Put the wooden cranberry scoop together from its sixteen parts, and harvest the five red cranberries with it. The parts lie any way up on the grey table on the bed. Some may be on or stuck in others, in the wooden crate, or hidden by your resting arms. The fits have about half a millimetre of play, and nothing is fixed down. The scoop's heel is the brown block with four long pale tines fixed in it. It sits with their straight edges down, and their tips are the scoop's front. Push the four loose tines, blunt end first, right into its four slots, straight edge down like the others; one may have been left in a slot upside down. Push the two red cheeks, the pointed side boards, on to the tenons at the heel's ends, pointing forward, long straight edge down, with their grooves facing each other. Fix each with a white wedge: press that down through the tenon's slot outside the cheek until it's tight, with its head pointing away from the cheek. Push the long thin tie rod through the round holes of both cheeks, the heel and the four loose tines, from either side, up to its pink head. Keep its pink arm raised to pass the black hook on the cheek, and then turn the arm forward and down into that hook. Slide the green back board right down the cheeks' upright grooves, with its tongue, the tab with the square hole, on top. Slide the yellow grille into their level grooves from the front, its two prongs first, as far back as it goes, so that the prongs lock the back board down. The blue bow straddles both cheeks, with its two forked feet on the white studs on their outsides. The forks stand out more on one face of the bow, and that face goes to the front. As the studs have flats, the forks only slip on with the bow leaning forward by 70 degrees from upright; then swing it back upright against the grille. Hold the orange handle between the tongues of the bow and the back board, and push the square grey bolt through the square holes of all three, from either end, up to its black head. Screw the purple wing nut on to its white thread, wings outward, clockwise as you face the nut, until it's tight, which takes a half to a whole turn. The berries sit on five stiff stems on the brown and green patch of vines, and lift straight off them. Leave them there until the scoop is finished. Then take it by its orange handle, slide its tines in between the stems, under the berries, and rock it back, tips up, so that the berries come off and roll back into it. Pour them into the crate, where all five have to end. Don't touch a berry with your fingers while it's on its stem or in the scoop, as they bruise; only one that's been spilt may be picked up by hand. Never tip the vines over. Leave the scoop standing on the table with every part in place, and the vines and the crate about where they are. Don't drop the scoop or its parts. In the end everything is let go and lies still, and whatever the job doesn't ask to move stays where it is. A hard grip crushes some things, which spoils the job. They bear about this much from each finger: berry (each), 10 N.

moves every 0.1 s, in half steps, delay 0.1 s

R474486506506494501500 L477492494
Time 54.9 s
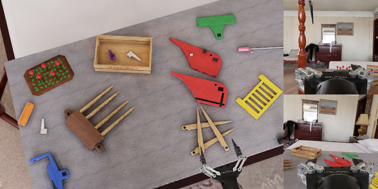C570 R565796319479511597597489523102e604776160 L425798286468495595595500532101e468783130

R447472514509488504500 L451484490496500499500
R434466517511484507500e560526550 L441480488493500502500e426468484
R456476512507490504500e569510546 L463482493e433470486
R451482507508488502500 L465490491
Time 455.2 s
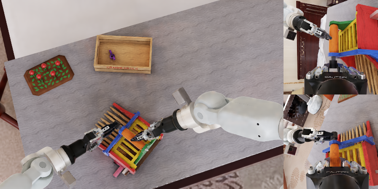C570 R499812322421560484542571557027e610701299 L485811334579523557485597482023e388733237

L514502487
L513502489
L508502492
Re491494502 L503502495
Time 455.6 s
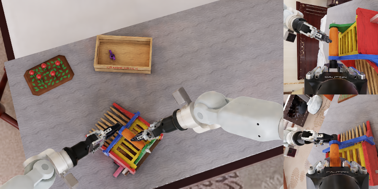C570 R499812322421560484542571557027e610701299 L486811333579523557485597482023e388733237

Re491494502 L503502497
L503502497
L503502497
L503500497
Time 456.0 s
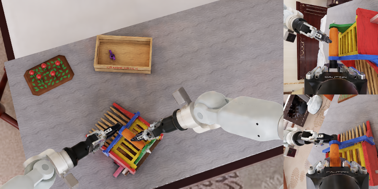C570 R499812322421560484542571557027e610701299 L487811333579523557485597482023e388733237

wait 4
R498498500500500500514
R498498500500500500513
R500500500500500500510
hold
hold
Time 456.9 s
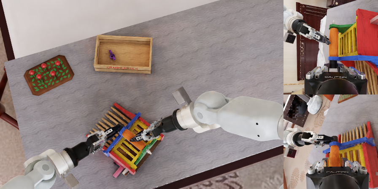C570 R499811322421560484542571557038e610700298 L487811332579523556485597482023e388733237

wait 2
R524482504
R545464509
R531466543509506496500
R507480565515510491500
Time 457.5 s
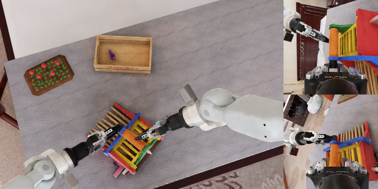C570 R505807325422561487544569557038e612698296 L487811332579523556485597482023e388733237

R496486557512510493500
R488496557514510493500
R482506564517512490500
R477508569517512490500
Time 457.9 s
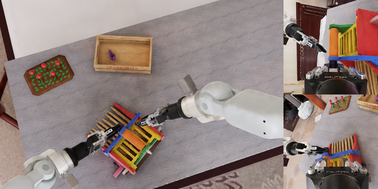C570 R503807339426567500554559560038e610695296 L487811332579523556485597482023e388733237

R484506541510506494500e487506511
R486508542510508492500e489510512
R481512559515512491500
R474512566517512490500
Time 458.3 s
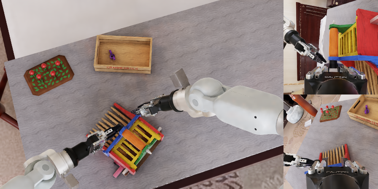C570 R499809350431571512561549561038e605696298 L487811332579523556485597482023e388733237

R486510542510506492500
R484510541510506494490e480512516
R481516559515512491490e472518520
R472516563515512491493
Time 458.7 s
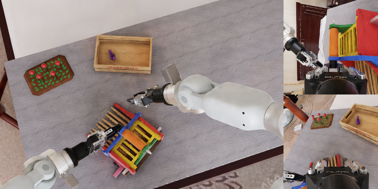C570 R496811361437574524569539561030e599697302 L487811332579523556485597482023e388733237

R482510541510506494500
R485512544510508492500
R481518559515512491500
R472518563516510492500e457528523
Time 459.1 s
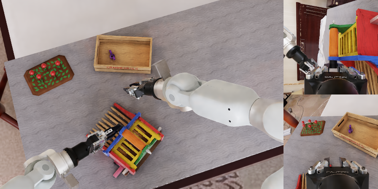C570 R492814372443575535575529559029e591699305 L487811332579523556485597482023e388733237

R484514541510506494500e478526515
R483512543510508494500
R479516559515512491500
R472520563515512489500
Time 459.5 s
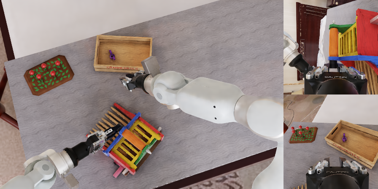C570 R489817383451574546581519556029e584704309 L487811332579523556485597482023e388733237

R484516539508508494500e472530514
R484514541510506494500e478538513
R484520556512510493500
R477522554512510493500
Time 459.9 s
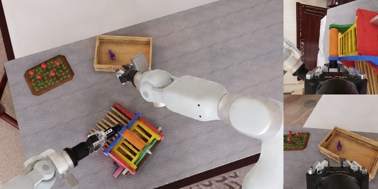C570 R486821393459573555585509552029e576710312 L487811332579523556485597482023e388733237

R481516543510508494500
R488516534507506496500e481542510
R489516528507504496500e492544508
R490518522504504499500
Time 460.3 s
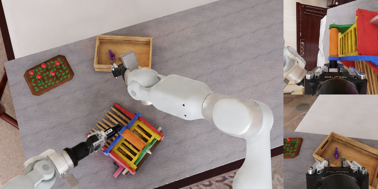C570 R482824401464570561587502549029e569717313 L487811332579523556485597482023e388733237

R493512519502504499500
R494508517502504499500
R495508513502502499500
R495508511502502499500e501530504
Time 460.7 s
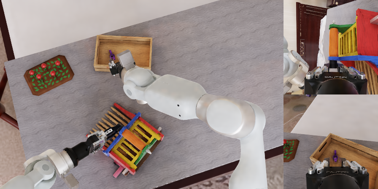C570 R481826404466570563588501547029e566722314 L487811332579523556485597482023e388733237

R497508514503502497500e505532503
R497510512
R500506508
hold
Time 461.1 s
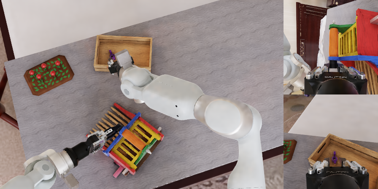C570 R481828406468569564589499546029e566726315 L487811332579523556485597482023e388733237

hold
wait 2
R493518519498502500495
R487534536495504497495
R488538540493506496500
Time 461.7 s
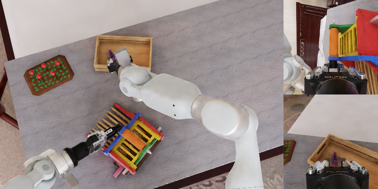C570 R479832409469571563589498545025e562730314 L487811332579523556485597482023e388733237

R491530539496506499500e464560495
R494522532e483552496
R498520518
R498508510500500500476
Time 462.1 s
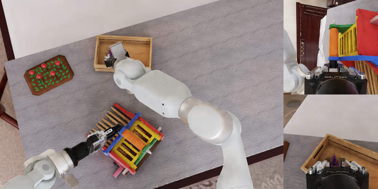C570 R477837415471573562590499543024e556738314 L487811332579523556485597482023e388733237

R499502504500500500476
R501500502500500500487
R502500500500500500494
R502500500500500500494
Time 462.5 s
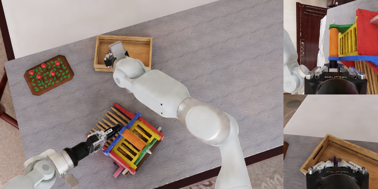C570 R477837415471573562590499544007e556738314 L487811332579523557485597482023e388733237

R502500500500500500494
R502484500
R502468500
R501440502
R500420502e534472506
R498444501e526490504
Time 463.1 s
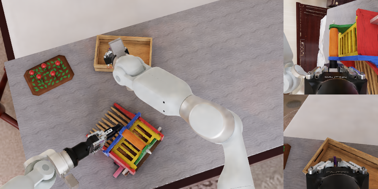C570 R478827415472573562590497544007e558735314 L487811332579523557485597482023e388733237

R496480501
hold
hold
hold
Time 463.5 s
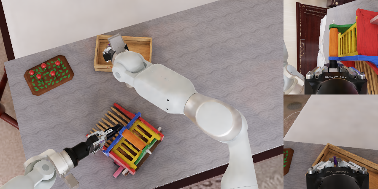C570 R477824415471573562590499544007e563732315 L487811332579523557485597482023e388733237

hold
R520492478500496500494
R540484456500490500494
R547478452500488500494
R544486447500488500494
R543492443500488500494e584490492
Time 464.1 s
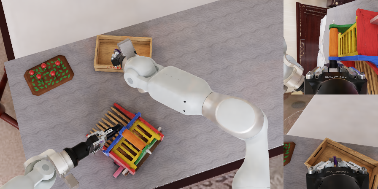C570 R485821407466572560587499550007e576728314 L487811332579523557485597482023e388733237

R547498442498488500494e585496488
R543498441498488501494
R543498441500486500494
R547498443500486500494
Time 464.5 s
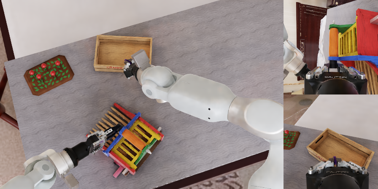C570 R495821395461573557582499558007e592725312 L487811332579523557485597482023e388733237

R549500444498488500494
R547500443500488500494e575504473
R544500445500488500494e576510469
R545504441498488501494
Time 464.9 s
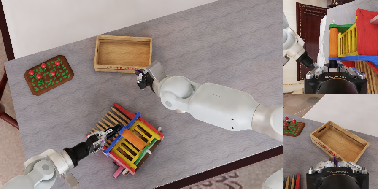C570 R505821385457573553576498565007e607724306 L487811332579523557485597482023e388733237

R545502441500488502494
R549502444500488500494
R547504443498488500494
R549504444498488500494
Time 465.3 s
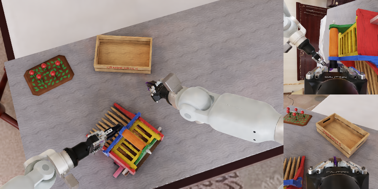C570 R514821373452573549570498572007e620724299 L487811332579523557485597482023e388733237

R549504444500488500494e563512452
R549504444500488500494e562514447
R547506443498488501494
R547506443498490501494
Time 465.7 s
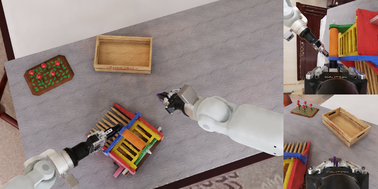C570 R524822362447573543562498578007e632725289 L487811332579523557485597482023e388733237

R548506446500490500494
R547506443500488500494
R546506445500488502494
R548508446500490502494
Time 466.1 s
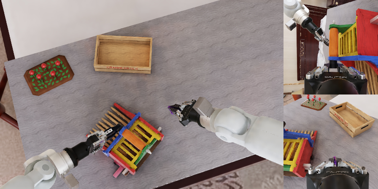C570 R534824351443573539555498584007e642726277 L487811332579523557485597482023e388733237

R548510446500490500494
R546510445500490500494
R543512451500490502494
R538516456498492501494
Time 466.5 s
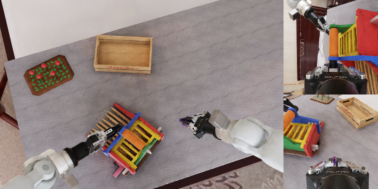C570 R543826340440573534547498588007e649728265 L487811332579523557485597482023e388733237

R531516464498494500494
R524510471500494500494
R512504484
R503512495
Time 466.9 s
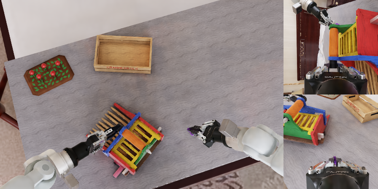C570 R549829334439573531544499590007e652730258 L487811332579523557485597482023e388733237

R499518498
R501524496
R502520499
R502518500e499508504
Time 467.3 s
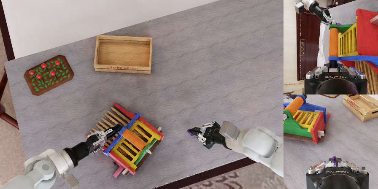C570 R548832334439573531544499590007e652730259 L487811332579523557485597482023e388733237

R500516500e499510504
R500516498
R500514498
R500508500
